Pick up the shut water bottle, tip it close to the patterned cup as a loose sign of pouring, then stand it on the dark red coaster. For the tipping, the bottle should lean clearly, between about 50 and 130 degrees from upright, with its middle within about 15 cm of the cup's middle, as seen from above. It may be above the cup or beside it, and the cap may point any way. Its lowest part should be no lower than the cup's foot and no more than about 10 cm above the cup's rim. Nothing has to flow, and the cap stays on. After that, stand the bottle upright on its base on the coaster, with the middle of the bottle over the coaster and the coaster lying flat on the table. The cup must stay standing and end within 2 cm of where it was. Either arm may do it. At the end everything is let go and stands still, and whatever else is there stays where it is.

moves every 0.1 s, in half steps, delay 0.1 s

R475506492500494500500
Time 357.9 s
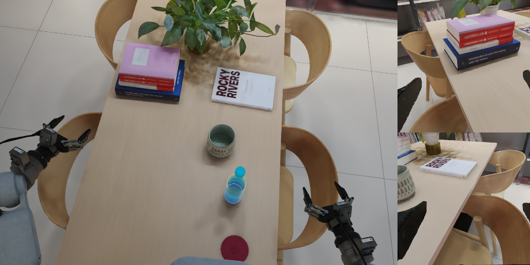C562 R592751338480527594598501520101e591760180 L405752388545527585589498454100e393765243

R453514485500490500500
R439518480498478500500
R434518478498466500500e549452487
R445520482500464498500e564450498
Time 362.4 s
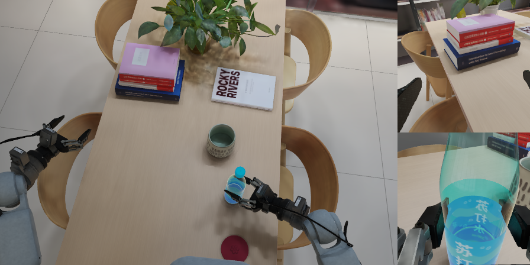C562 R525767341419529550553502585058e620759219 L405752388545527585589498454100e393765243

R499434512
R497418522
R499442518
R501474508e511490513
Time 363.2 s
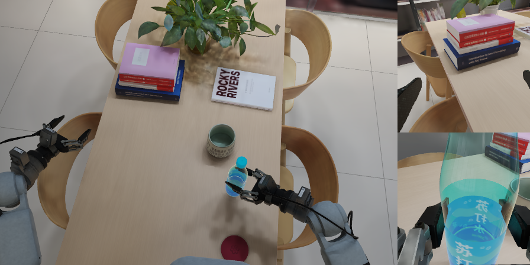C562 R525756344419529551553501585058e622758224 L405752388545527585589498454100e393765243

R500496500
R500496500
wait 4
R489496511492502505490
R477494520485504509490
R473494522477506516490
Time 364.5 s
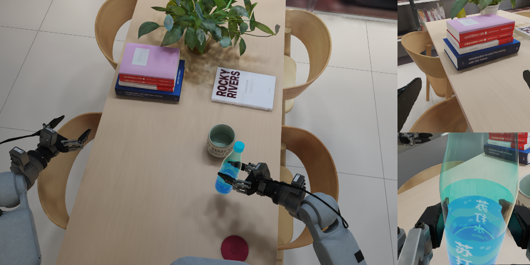C562 R518753350417529549556534576058e620760234 L405752388545527585589498454100e393765243

R473496522467506520490e525472540
R477504520467506516490e531462542
R477506522469506516490
R475504520467506518490
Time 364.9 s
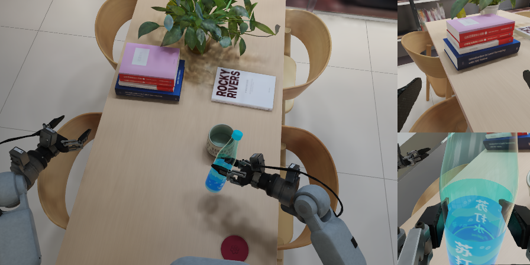C562 R513751355416527546553558562058e622758242 L405752388545527585589498454100e393765243

R475502520467506518490e503490538
R475502520467506516490e501492538
R475504522467508516490
R473502522467508518490
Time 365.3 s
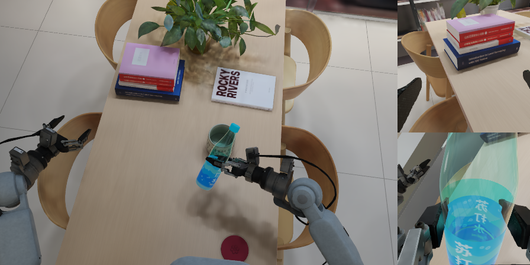C562 R509751360415527544547578542058e621757249 L405752388545527585589498454100e393765243

R473502520467506518490e499490538
R475502522467506518490e509476540
R479506521469506514490
R485506513480504507490
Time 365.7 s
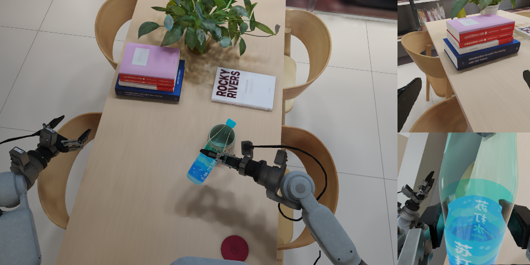C562 R504752364413527542537591519058e620756256 L405752388545527585589498454100e393765243

R487502511488502505490e509480521
R487502511490502507490e513474521
R489504511490502505490
R489506509490502505490
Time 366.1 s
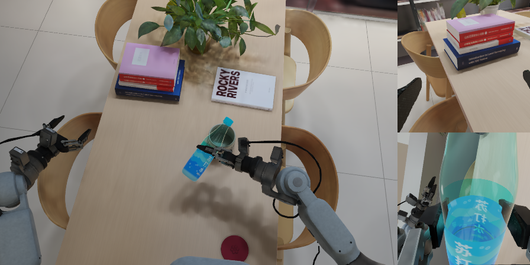C562 R502752366413526542534594511058e621753260 L405752388545527585589498454100e393765243

R487502511490502505490
R487502509490502505490e503484520
R488500507492502505490e509478517
R496502504
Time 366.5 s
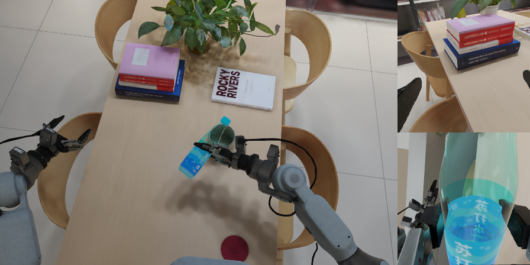C562 R499752368413526542531595504058e620752262 L405752388545527585589498454100e393765243

hold
hold
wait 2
R508500475506496498490
R519498453512494495490
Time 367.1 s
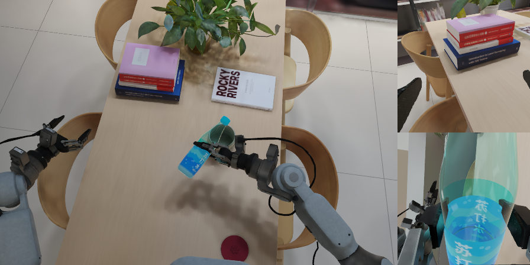C562 R500752367413526541531595505058e623750261 L405752388545527585589498454100e393765243

R522500440521492489490
R516498439531488484490
R514498439533486484490e539454457
R516500441531486486490e539446459
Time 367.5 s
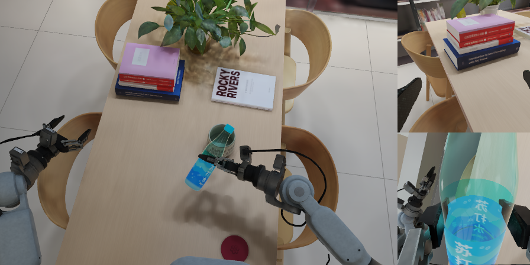C562 R504751355412526540539588526058e629744253 L405752388545527585589498454100e393765243

R518502443531486484490
R516502443529488484490
R516500443531488486490
R516498443531486486490
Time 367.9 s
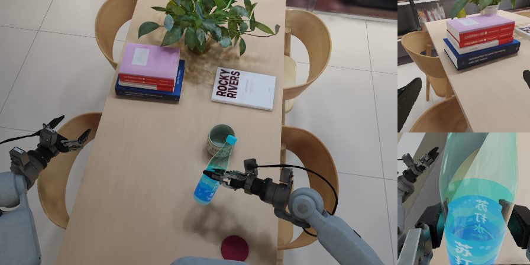C562 R508751344412527538544575550058e636734244 L405752388545527585589498454100e393765243

R516500445531486486490
R516500445531486486490
R516502443531488486490e519438461
R518502445531488486490
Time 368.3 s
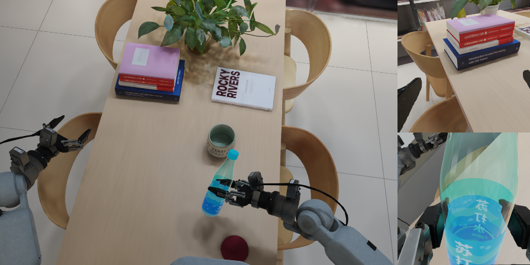C562 R512751333411527537546555570058e640724236 L405752388545527585589498454100e393765243

R516506441531486486490
R516506443531486486490
R516506441531486486490
R516506443531486486490
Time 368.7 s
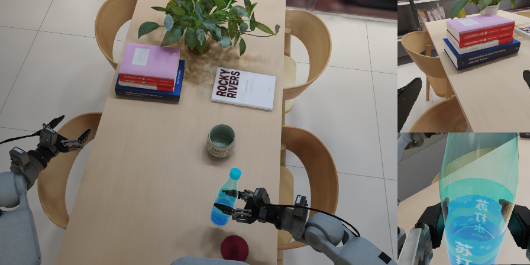C562 R516751322410528535543532585058e642710228 L405752388545527585589498454100e393765243

R516510443531486488490
R516510443531486488490
R520518437525488488490
R521520430519490491490
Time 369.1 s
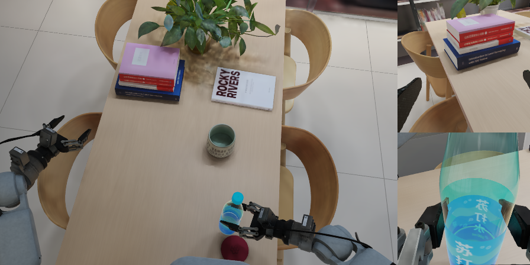C562 R520753310410528533536507593058e642696223 L405752388545527585589498454100e393765243

R516520445512494493490
R511528459
R508534467
R508534471
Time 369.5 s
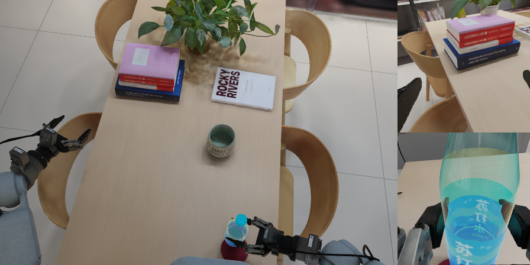C562 R522758300410529531533500594058e641687221 L405752388545527585589498454100e393765243

R509528479
R507524483
R505520486
R505516488
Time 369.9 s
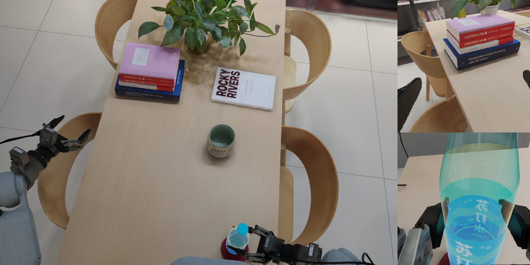C562 R524763297410529532533501594058e641686222 L405752388545527585589498454100e393765243

R504514494
R502516498
R500516500
R500516500
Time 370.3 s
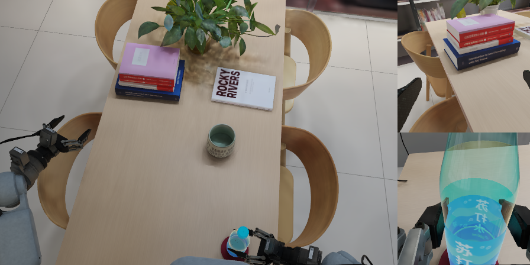C562 R524766296410530531533501594058e641687222 L405752388545527585589498454100e393765243

R500510500
hold
hold
hold
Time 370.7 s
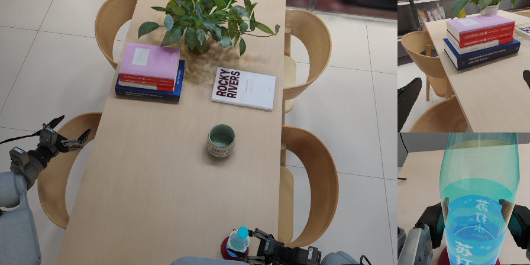C562 R524767296410529532533501594058e641689223 L405752388545527585589498454100e393765243

R500502500500500500540
R500502500500500500540
R500502500500500500538
R500500500500500500519
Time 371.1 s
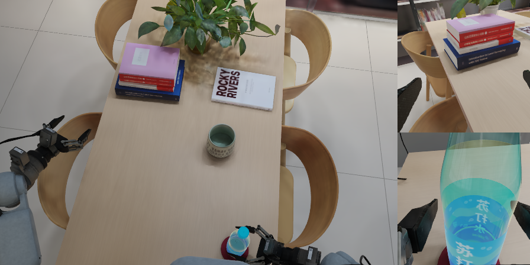C562 R524767296410529532533501594094e641689223 L405752388545527585589498454100e393765243

R500500500500500500506
hold
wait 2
R527492490
R555486480
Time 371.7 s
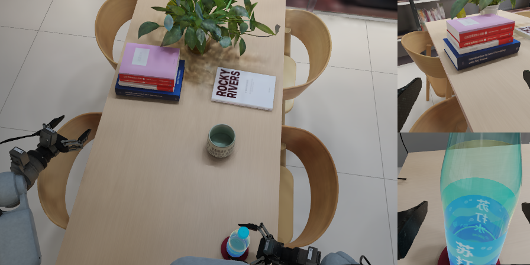C562 R525766295409528531533501594099e641686222 L405752388545527585589498454100e393765243

R547496487
R543490485
R553476478
R559480480
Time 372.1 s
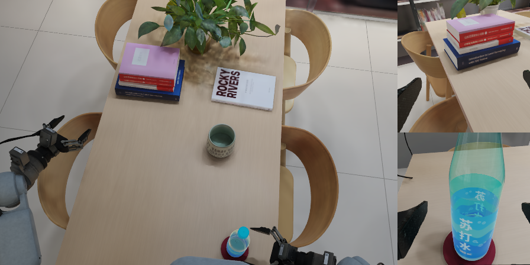C562 R536762291409528531533501594099e638675220 L405752388545527585589498454100e393765243

R539488489e486474475
R539460487e475458460
R549424487
R534448492
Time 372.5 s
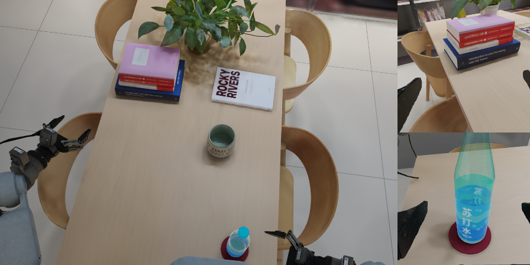C562 R545753288410529532534502594099e633666215 L405752388545527585589498454100e393765243

R508486497
R498498498e502508494
hold
hold
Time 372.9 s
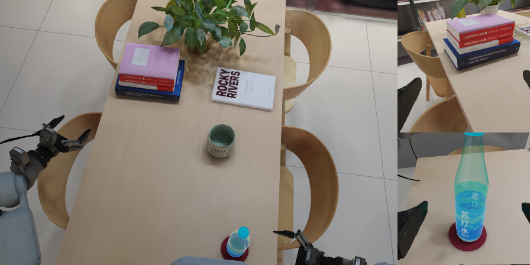C562 R547752288410529532534501594099e630661212 L405752388545527585589498454100e393765243

hold
hold
hold
hold
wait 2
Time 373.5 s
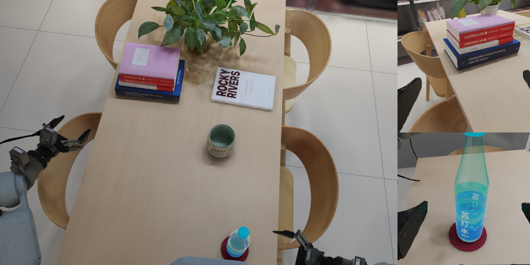C562 R547752288410529532533501594099e630661212 L405752388545527585589498454100e393765243

hold
hold
hold
hold
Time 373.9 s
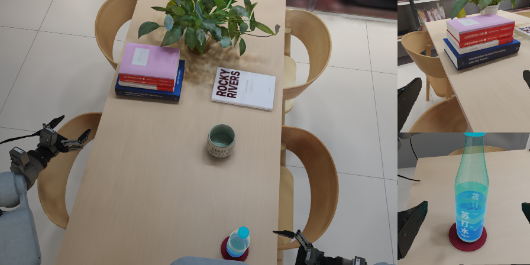C562 R547752288410529532533501594099e630661212 L405752388545527585589498454100e393765243

hold
hold
hold
hold
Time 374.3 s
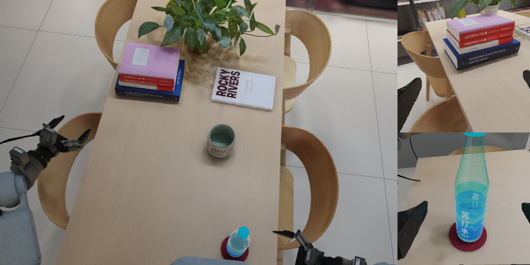C562 R547752288410529532533501594099e630661212 L405752388545527585589498454100e393765243

done
